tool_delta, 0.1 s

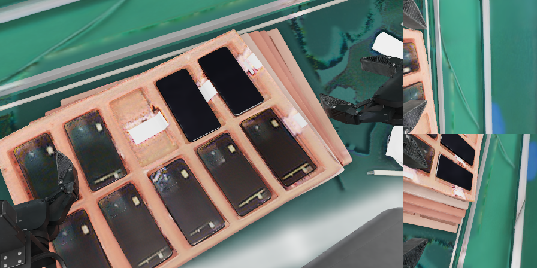R 249 633 372, -55 58 60, 75 2 66, 108. L -296 627 216, -28 26 92, 96 1 29, 108. Camera 839, 0 93 38, 100 0 0

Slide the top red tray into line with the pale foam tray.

R500499502504496496464 L497497496494497503464
